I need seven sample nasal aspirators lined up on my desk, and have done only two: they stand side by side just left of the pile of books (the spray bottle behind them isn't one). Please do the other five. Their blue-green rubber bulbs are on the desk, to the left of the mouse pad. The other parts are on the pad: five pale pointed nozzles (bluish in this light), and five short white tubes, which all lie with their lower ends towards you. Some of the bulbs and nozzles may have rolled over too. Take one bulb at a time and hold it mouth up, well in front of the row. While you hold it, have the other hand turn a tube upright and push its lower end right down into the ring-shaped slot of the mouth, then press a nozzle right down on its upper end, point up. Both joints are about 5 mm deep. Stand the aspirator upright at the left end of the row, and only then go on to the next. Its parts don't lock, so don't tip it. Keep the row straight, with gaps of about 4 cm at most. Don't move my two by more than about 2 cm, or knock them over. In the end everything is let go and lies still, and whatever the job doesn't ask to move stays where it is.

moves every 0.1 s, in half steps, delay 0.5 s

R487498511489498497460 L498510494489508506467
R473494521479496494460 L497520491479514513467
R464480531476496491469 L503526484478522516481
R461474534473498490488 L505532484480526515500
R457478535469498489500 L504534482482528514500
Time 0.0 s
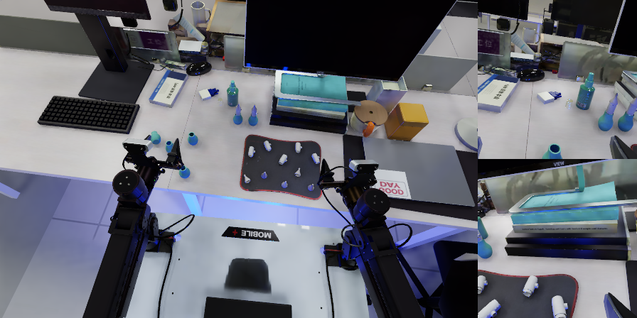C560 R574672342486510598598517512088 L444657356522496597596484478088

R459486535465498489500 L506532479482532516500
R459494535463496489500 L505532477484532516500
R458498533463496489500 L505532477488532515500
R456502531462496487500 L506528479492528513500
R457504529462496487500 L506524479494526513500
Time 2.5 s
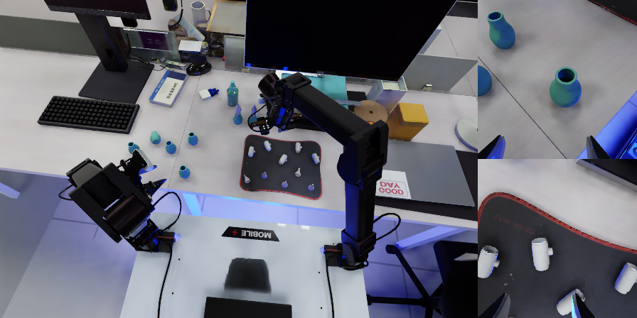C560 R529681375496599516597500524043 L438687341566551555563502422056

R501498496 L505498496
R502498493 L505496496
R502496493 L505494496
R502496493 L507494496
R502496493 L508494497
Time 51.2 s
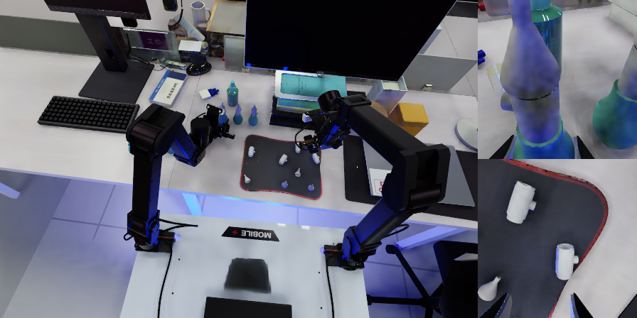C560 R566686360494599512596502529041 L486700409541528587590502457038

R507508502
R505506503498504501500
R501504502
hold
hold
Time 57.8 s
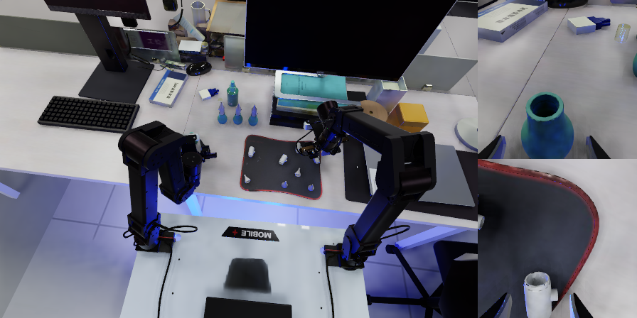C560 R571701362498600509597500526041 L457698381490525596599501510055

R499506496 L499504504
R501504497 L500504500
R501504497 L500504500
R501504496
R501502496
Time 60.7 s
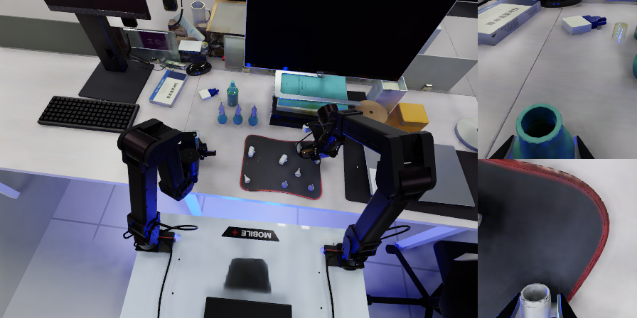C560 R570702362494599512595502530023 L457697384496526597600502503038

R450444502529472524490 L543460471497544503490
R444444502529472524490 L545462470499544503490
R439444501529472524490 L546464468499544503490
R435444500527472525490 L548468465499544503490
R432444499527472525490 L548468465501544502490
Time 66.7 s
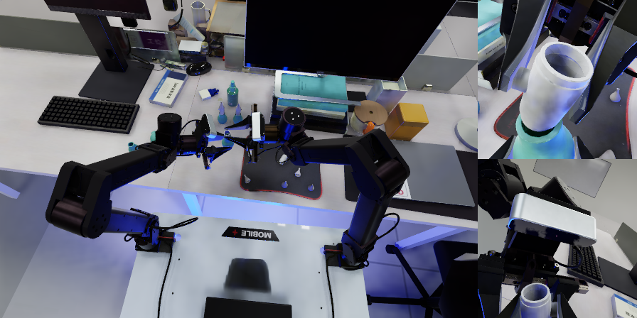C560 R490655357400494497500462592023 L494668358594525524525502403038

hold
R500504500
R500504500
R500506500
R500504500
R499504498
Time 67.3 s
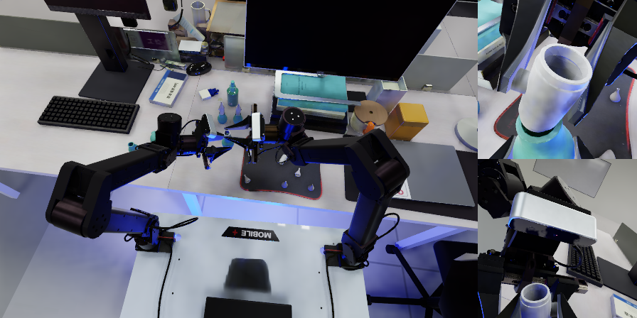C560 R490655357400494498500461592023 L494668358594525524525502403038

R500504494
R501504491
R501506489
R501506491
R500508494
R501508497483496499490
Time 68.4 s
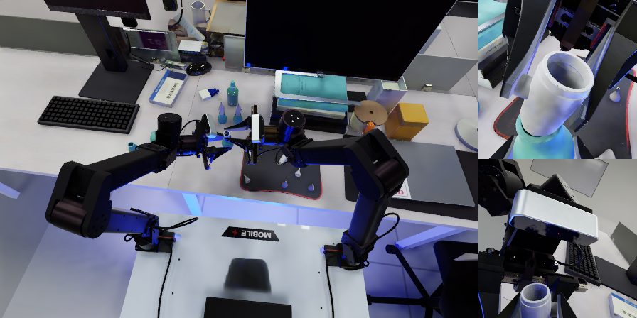C560 R490656356400493499502462592023 L494668358593526524525501403038

R501514502470494497490
R500516500482496497490
R500516500491498497490
R501516502492498496490
R500510500492498496490
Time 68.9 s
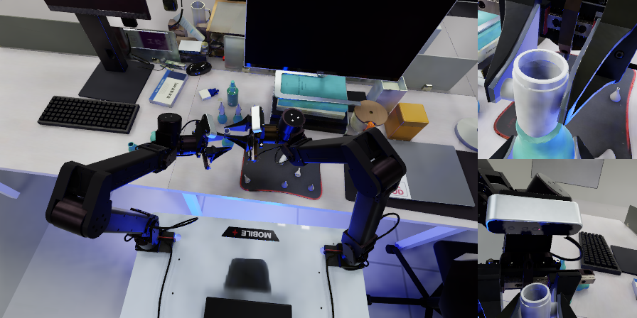C560 R490656358400493500500488599023 L494668358593526525525502403038

R502504499492498496490
R502506499492498496490
R502506499493498498490
R501506497
R501506497
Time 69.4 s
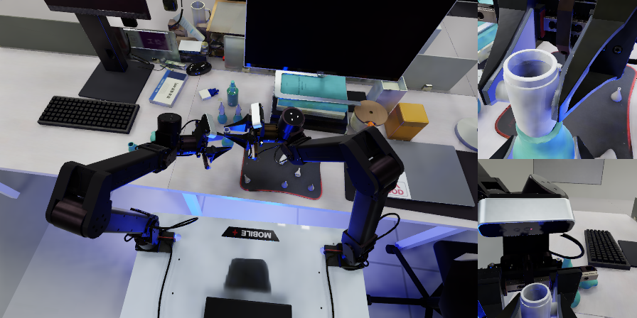C560 R489657358400492499499496600023 L493668358593526525525502403038

R501506497
R501506497
R501506497
R501506497
R501508497
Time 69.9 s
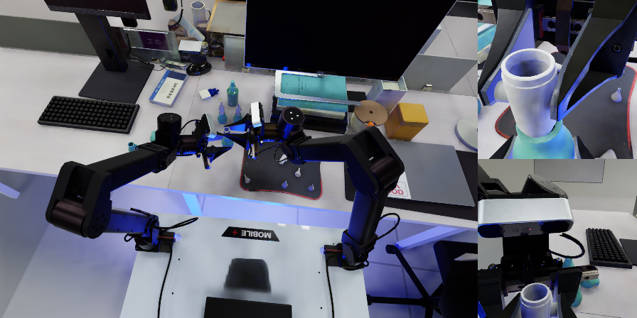C560 R489656358400493498498497600023 L493668358593526525525502403038

R501506497
R502506499
R502506499
R502506499
R500500500
R500494500
R502490499509502497490
R501484497523502499490
R502482499534504501490
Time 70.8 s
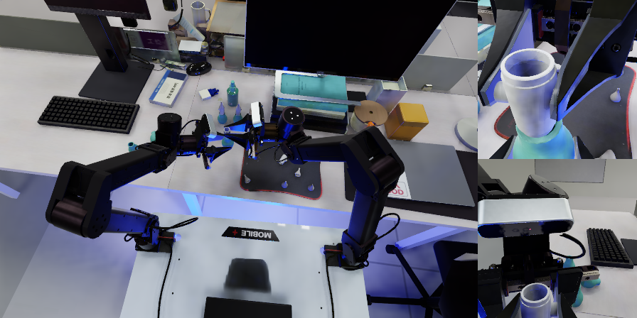C560 R490656358400493498498498600023 L494668358593526525525502403038

R504480499537504503490 L496504506
R505480496539504502490 L496504506
R504484494539504502490 L497504505
R505490496530502503490 L497504505
R505492496524502503490 L497506505
R505490496518502503490 L497506503
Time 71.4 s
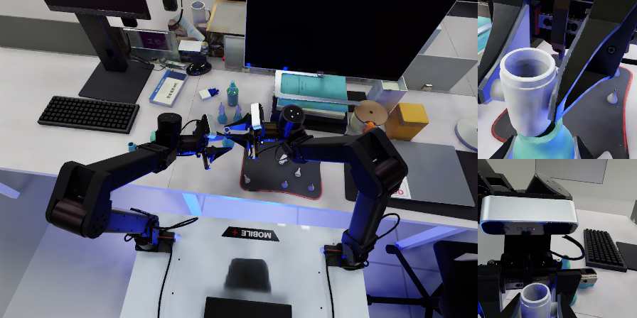C560 R490655358400494498498487599023 L494667358594524523523502403038

R503488497513502502490 L495506504
R502488499509502503490 L497506503
R502490499505500503490 L497506503
R502490499 L497508505
R502492499 L497508505
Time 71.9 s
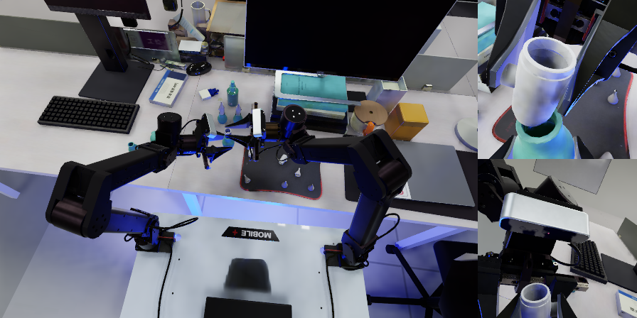C560 R490654357400495498500467594023 L494667358594524523524502403038

R502490499 L497508503
R502490499 L497508503
R502492499 L497506505
R502492499 L497506503
R502490499 L497508503
R502490499 L497508503
R502492499 L497508505
R502492499 L497508503
R502490499 L497508503
R502490499 L497508505
R503492501 L497508503
R503492501 L497508503
R502490499 L497508503
R502490499 L497508503
R502490499 L497508505
R502492499 L497508505
R502492499 L497506503
R502492499 L497506503
R502492499 L497506503
R500492500 L497506503
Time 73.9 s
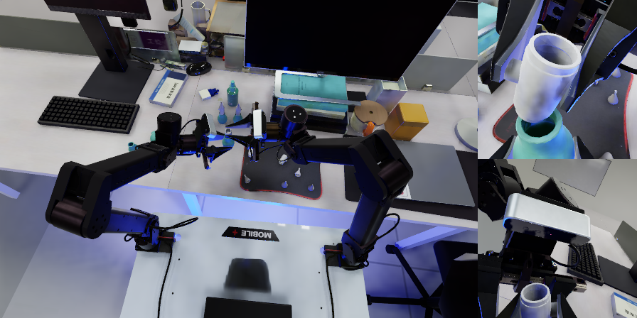C560 R491654357400494498500464593023 L494667358594524523524502403038

R502492499 L497506503
R502494499 L497506503
R502492499 L499504503
R502492499 L498504501
R500494500
R502492499
R502492499
R502494499
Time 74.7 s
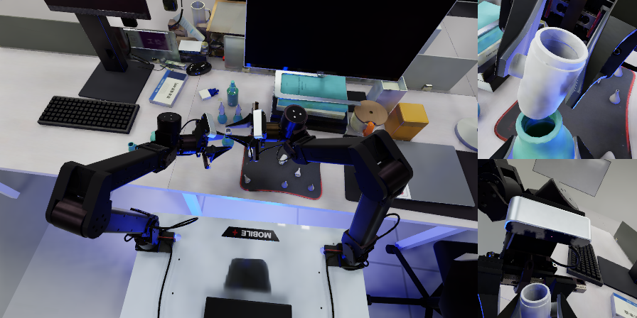C560 R491654357400494498500463593023 L494667358594525524525502403038

R497498499
R493502498504500499490
R491504497
R494506500
R497504503
R499502504
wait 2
R501496502
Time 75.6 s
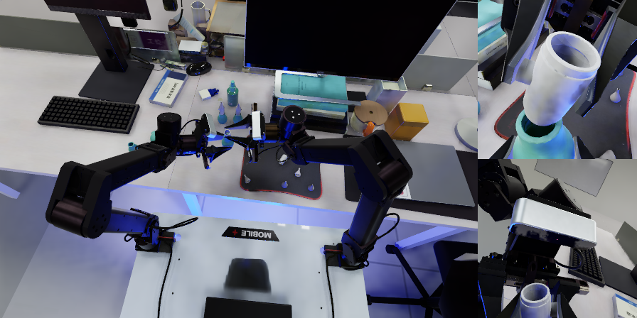C560 R490654356400495497499463593023 L493668358594525524525502403038

hold
hold
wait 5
R500504500
R500508500
R500510500
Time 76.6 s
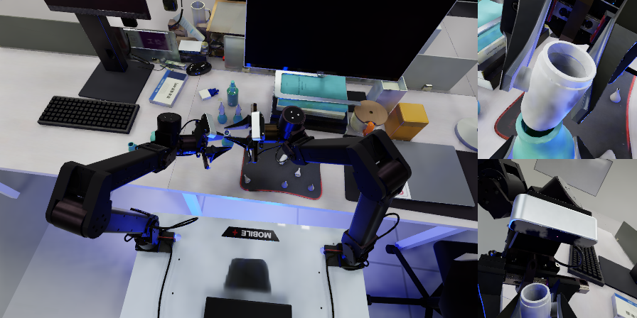C560 R490655356400495497499462592023 L493668358594525525525502403038

R500510500
R499506498
R499506496
R500506494
R499504492
R499506492
R500508494
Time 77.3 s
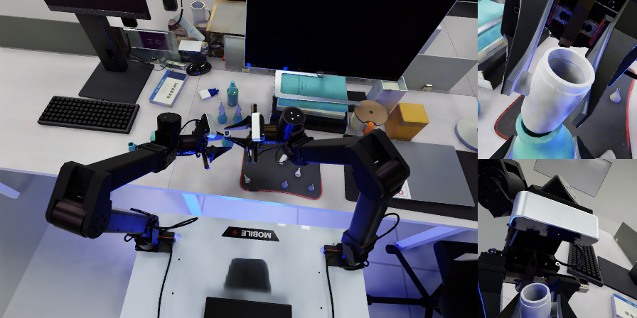C560 R490655356400494497500461592023 L493668358594525525525502403038

R499506498483498499490
R500508500468496498490
R499508504460496499490
R499510504457494497490
R499510504455494498490
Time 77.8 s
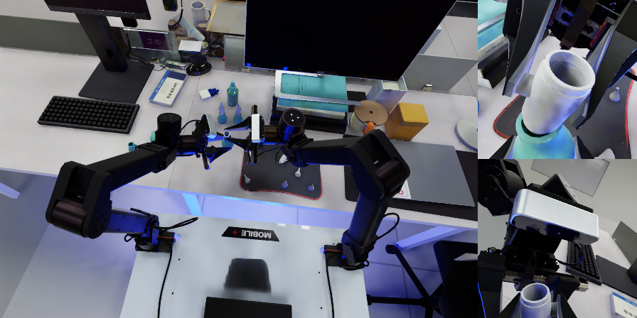C560 R490656356400494499501461592023 L493668358594526524525501403038

R499508504455494498490
R501510502470494499490
R501510502485496499490
R500508500493496498490
R501508502
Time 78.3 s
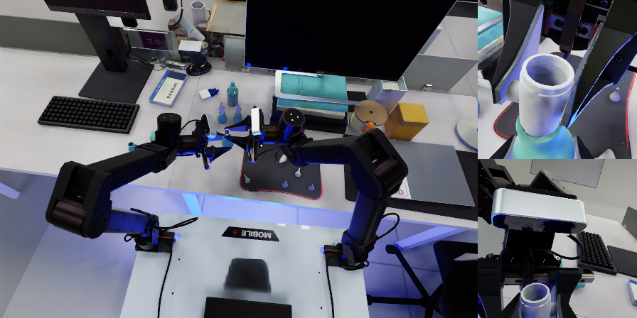C560 R490657357400494500501483599023 L493668358594525524525502403038

R500504500
R500498500
hold
hold
hold
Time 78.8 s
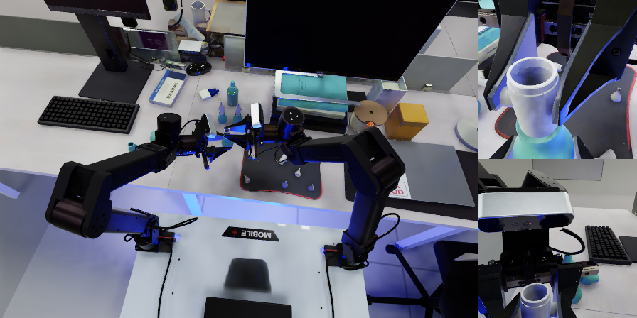C560 R490657358400494499499498600023 L493668358593526525525502403038

hold
hold
hold
R500500500500500500515
R499500498500500500515
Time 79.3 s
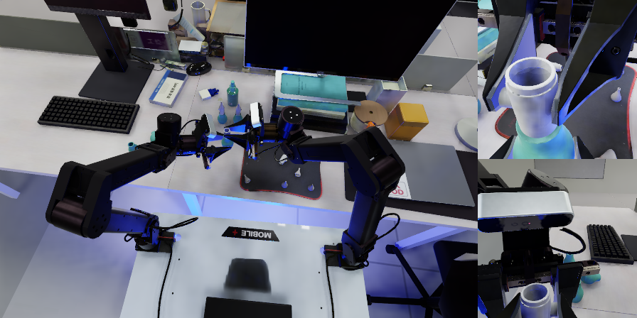C560 R490657358400495498498499600023 L493668358593526525525502403038

R500500500500500500512
hold
hold
hold
hold
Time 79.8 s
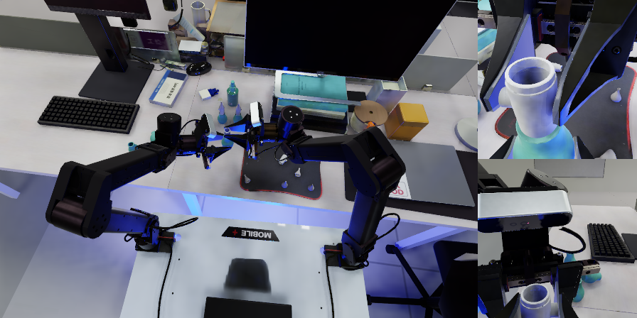C560 R490658358400495498498500600030 L493668358594525525525502403038

R523500499
R546502500
R564508496503506497500
R569514492502512493500
R559516489501512491500
R556528486500512487500
R558540479498514482500
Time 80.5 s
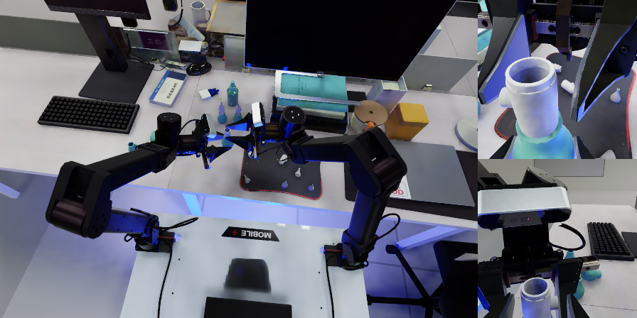C560 R492658358400495498498501600037 L493668358594525524525502403038

R560546476499514479500
R555552475499516477500
R552556472496516476500
R544550475497512478500
R544550475496512476500
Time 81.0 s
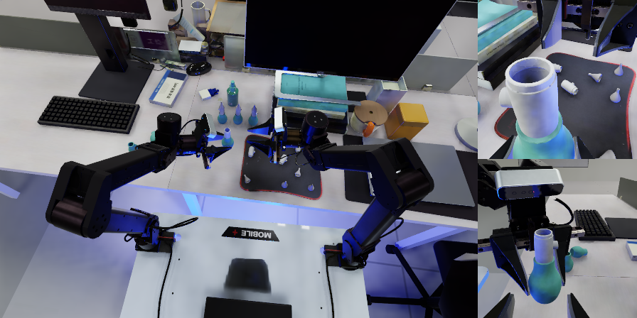C560 R508661356400502508508500600037 L493668358594525524525502403038

R548556472495512472500
R542550474494510477500
R543552471492510475500
R549556469491512472500
R541550472491510473500
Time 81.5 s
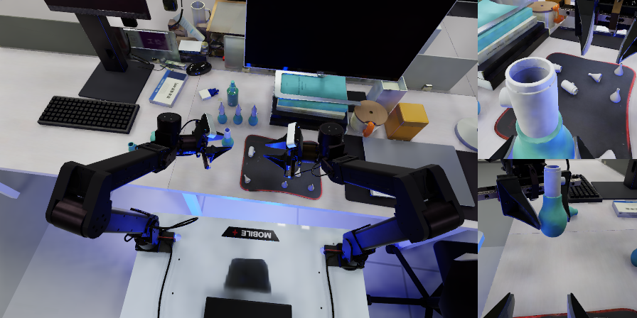C560 R521670350404519520520500598037 L493668358594525524525502403038

R541552470489510472500
R544552469489510472500
R537546473490508476500
R532540477491506478500
R531534479491506480500
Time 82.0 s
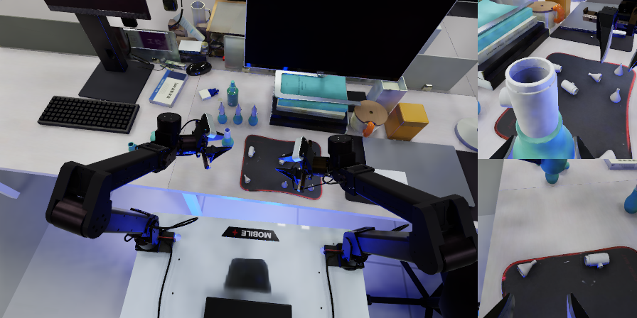C560 R532680343412539528530500595037 L493668358594525524525502403038

R529532480489506480500
R523528482491504484500
R516522486494502487500
R513518489494502489500
R513518489493502492500
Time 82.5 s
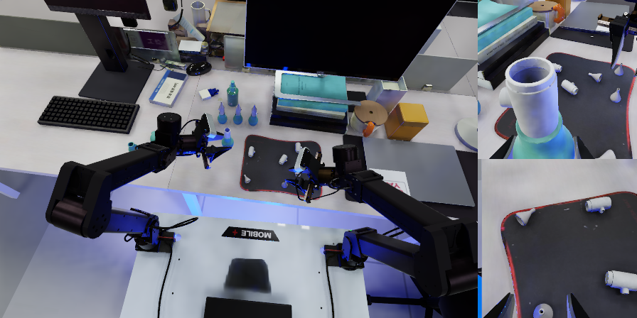C560 R541688337423556531537499593037 L493668358594525525525502403038

R513516489493502492500
R513516489495502491500
R511514490496502493500
R508512491496500495500
R506512492496500495500
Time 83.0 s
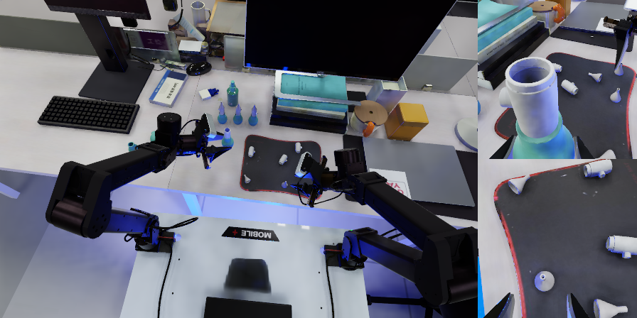C560 R546692335431565531541499591037 L493668358594525525525502403038

R504510492
R502508493
R500506494
R500506494
R500506494
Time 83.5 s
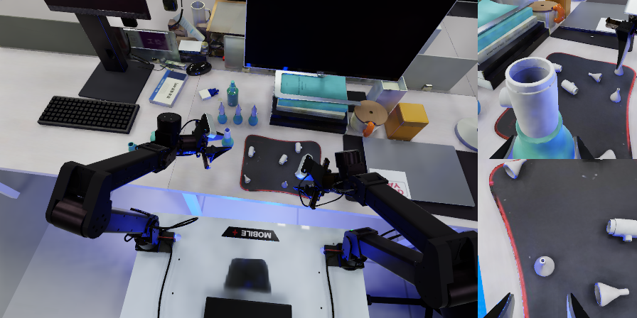C560 R548694334435569531543499590037 L493668358594525525525502403038

R501506496
R501506496
R499506496
R498506494
R501506496
R501506496
R499506496
R498506494
R488520502
R476532510
R482524510
R482518510
R480522509
R482526508
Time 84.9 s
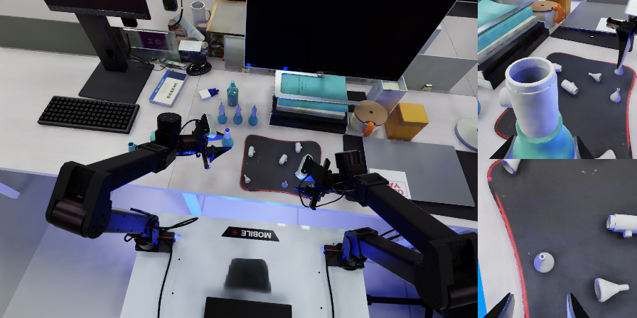C560 R548694333436570531543499590037 L493668358594525525525502403038

R487516506
R489514504
R489514504
R491516503
R491514503
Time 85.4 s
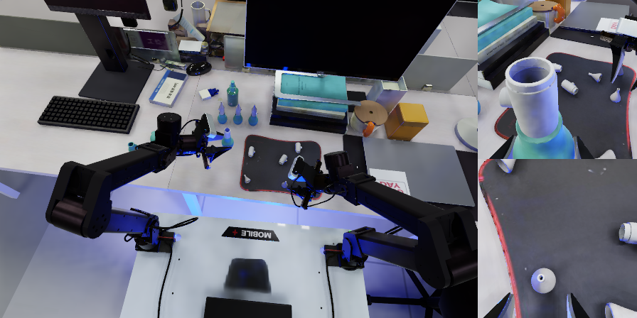C560 R544700335436570530542499591037 L493668358594525525525502403038

R492514501
R492512501
R494510500
R496508499
R497508499
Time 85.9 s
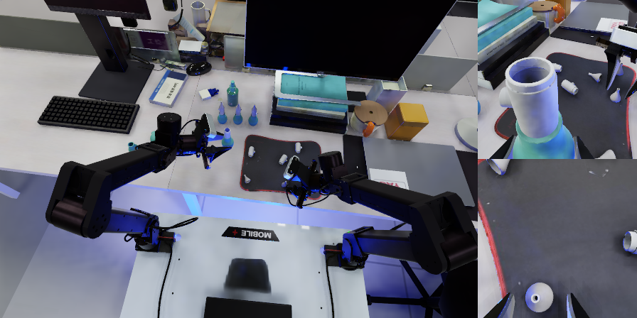C560 R541702337436570531543499590037 L493668358594525525525502403038

R499506496
R499506496
R499506496
R499504496
R501506496
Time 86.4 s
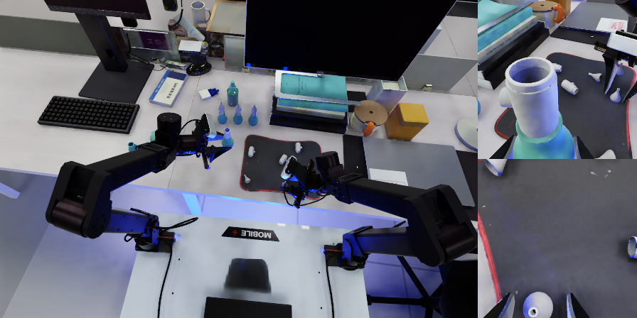C560 R540704338436570531543499590037 L493668358594525525525502403038

R501506496
R501506496
R501506496
R501504496
R501504497
R501504496
R499506496
R501506496498498501463
R501506496498498501463
R499504496498498501478
R498504494498498501482
R498504494498498501482
R498504494498498501482
R489466499504484499490
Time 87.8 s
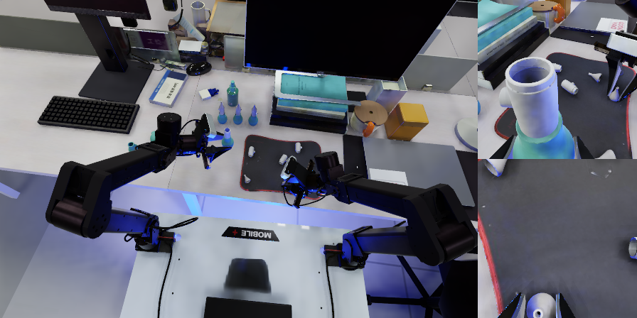C560 R540704338436570531543499590021 L493668358594525525525502403038

R482426502511470496490
R465402509513464496490
R458406507511462494490
R451410512508464493490
R446412516508466493490
R441416519509468495490
R439418520509470495490
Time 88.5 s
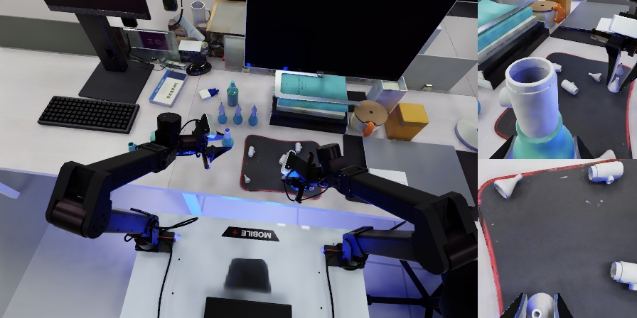C560 R538694340434569529534493594019 L493668358594525525525502403038

R435422521509470495490
R434422522511468494490
R433432520511468494490
R432438516510468492490
R436454511510470492490
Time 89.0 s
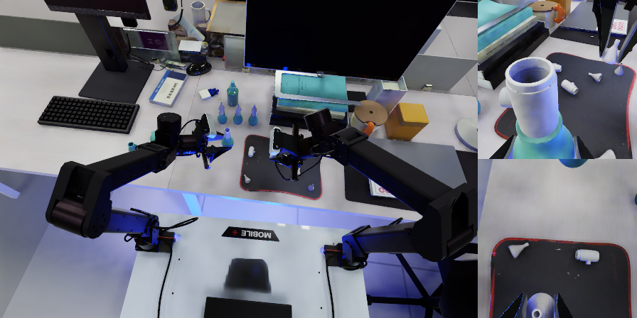C560 R525670348430569519508482598019 L493668358594525525525502403038

R447472505508476493490
R459486503506480494490
R472492503505486496490
R475498500505486496490
R474500498505486496490
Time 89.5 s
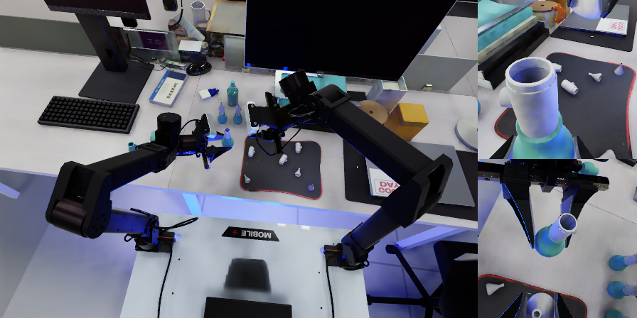C560 R507651355429570509484472595019 L493668358594525525525502403038

R476504497505488496490
R482506497503490497490
R487504498503492497490
R487504498503492497490
R486506496503492497490
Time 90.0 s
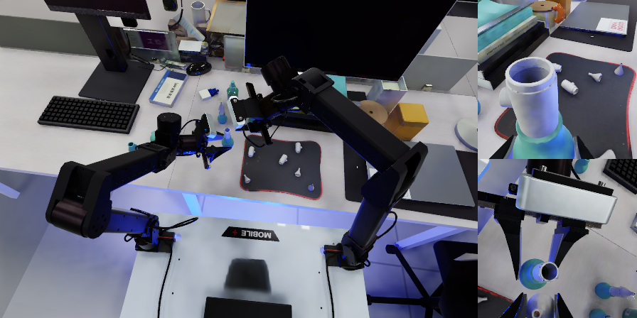C560 R498647357430571503471467590019 L493668358594525525525502403038

R488510496503492497490
R491508497501494497490
R493506498
R497504497
R497504497
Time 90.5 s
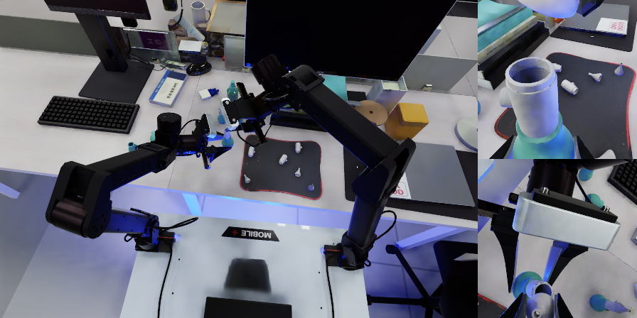C560 R493647357430572501464465586019 L493668358594525525525502403038

R499504498
R499504498
R499504498
R499504498
R499504498
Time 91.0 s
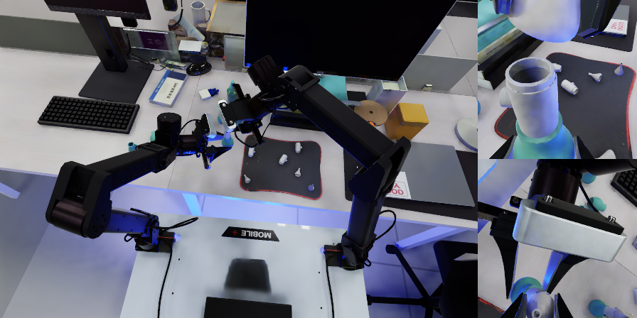C560 R492648356431572499462464585019 L493668358594525525525502403038

R499504498
hold
R500504500
hold
hold
hold
R498510501
R499514503501498497490
R497514503
R497512503
R496510501
R498504501
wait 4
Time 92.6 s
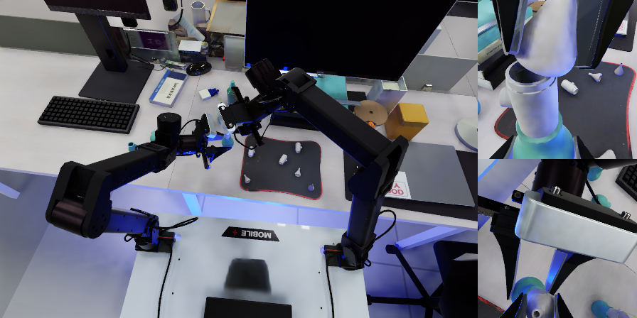C560 R492651356432573499460465585019 L493668358594525525525502403038

hold
R500500500
hold
R499500504
R498500507
R499500509
R501502508
R500504506
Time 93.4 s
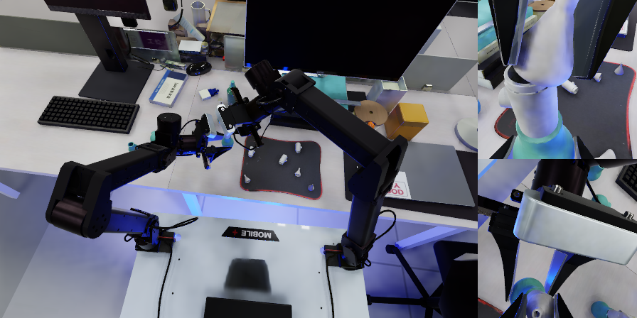C560 R491651357432573499460464584019 L493668358593526525525502403038

R500502506
R499504504
R501506502
R499506503489512499490
R499506504479524499490
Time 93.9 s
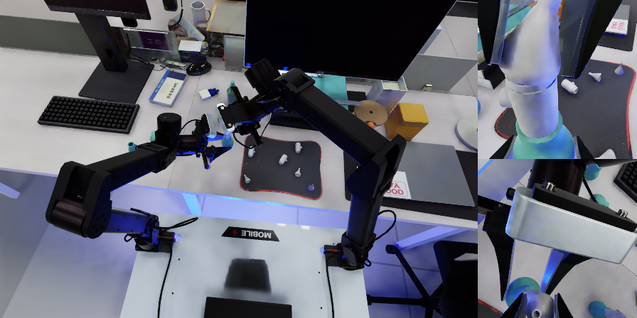C560 R491651358432573499460464584019 L493668358593526525525502403038

R501506504470532499490
R499506504468532500490
R500506506468532500490
R500506506468534500490
R500506506468534500490
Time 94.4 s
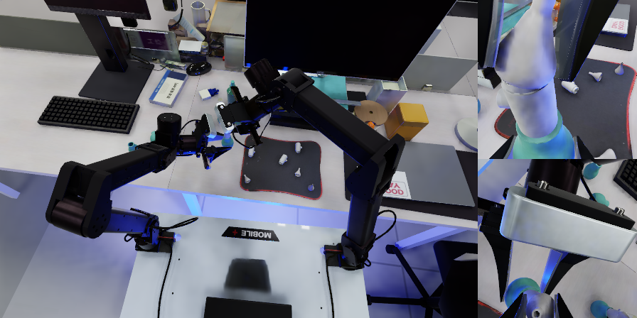C560 R491652358432573499463467587019 L493668358593526525525502403038

R500508506468534500490
R500508506479522499490
R501508504489510499490
R503508501496504499490
R504508499
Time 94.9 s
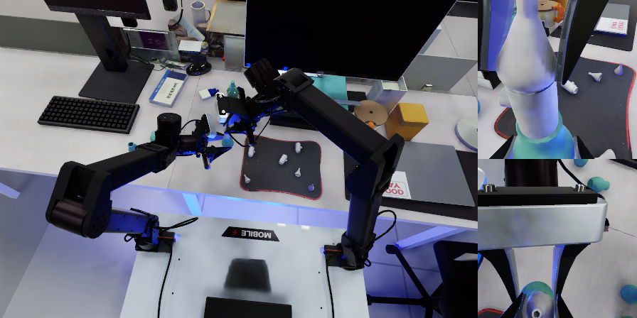C560 R491652358432573499486488598019 L493668358594526525525502403038

R504504499
R504500499
hold
hold
R502504499
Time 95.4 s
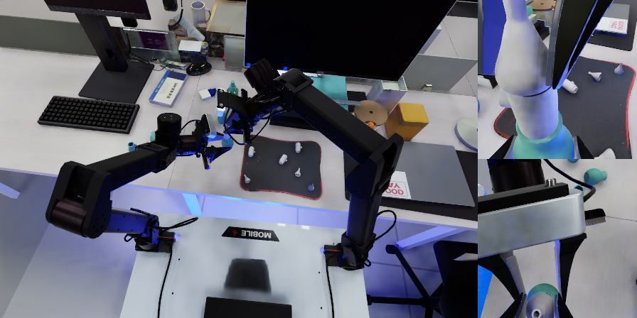C560 R491653358431572499497498600019 L493668358593526525525501403038

R502504499
hold
hold
R502504499
hold
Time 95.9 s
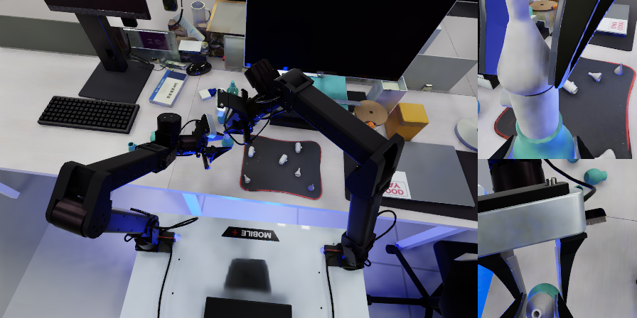C560 R491652358431572499497498600019 L493668358594526524525502403038

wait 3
R502502499499500498523
R502502499499500498523
R500500500500500500518
R496496501
R494494502
R495494504
R495492504
R509476503
